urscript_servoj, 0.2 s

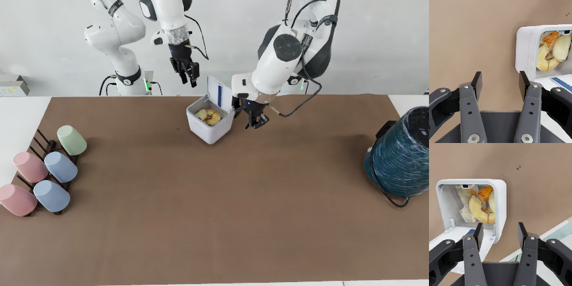R joints 23 -39 24 -152 18 131 82, 275 -90 206, 19 18 -97, -69 -67 -26, 52. L joints -16 4 -15 -109 -14 108 22, 468 98 204, -19 -18 -97, -69 -67 26, 51. Camera 1061 -30 886, -59 3 -81, 3 100 2
servoj([0.4088, -0.6729, 0.4264, -2.6567, 0.3197, 2.2831, 1.4254]) # right
rq_move(105) # right
servoj([-0.2833, 0.0741, -0.2660, -1.9018, -0.2482, 1.8936, 0.3890]) # left
rq_move(106) # left

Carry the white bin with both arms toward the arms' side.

servoj([0.4052, -0.6600, 0.4299, -2.6498, 0.3178, 2.2873, 1.4280]) # right
rq_move(107) # right
servoj([-0.2833, 0.0741, -0.2660, -1.9016, -0.2481, 1.8936, 0.3881]) # left
rq_move(108) # left
